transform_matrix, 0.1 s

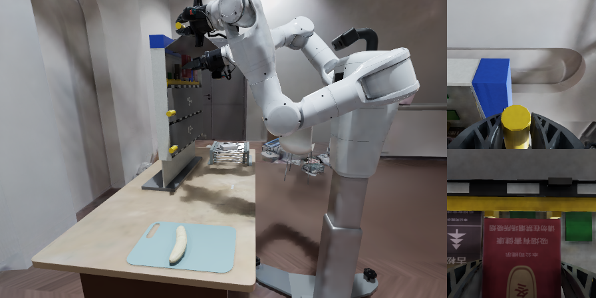R 646 -78 524, 97 0 -26, 0 100 0, 55. L 610 90 636, 87 -50 -1, 1 0 100, 20. Camera 317 903 447, 17 -95 -27, -98 -17 0
right matrix: -0.255 0.000 0.967 0.646 0.001 1.000 0.000 -0.078 -0.967 0.001 -0.255 0.524; gripper: 0.055
left matrix: 0.498 0.005 0.867 0.610 0.867 -0.002 -0.498 0.090 -0.001 1.000 -0.005 0.636; gripper: 0.020

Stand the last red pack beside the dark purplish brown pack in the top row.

right matrix: -0.256 -0.002 0.967 0.652 -0.002 1.000 0.002 -0.076 -0.967 -0.001 -0.256 0.522; gripper: 0.048
left matrix: 0.498 0.006 0.867 0.610 0.867 -0.001 -0.498 0.090 -0.002 1.000 -0.006 0.636; gripper: 0.016
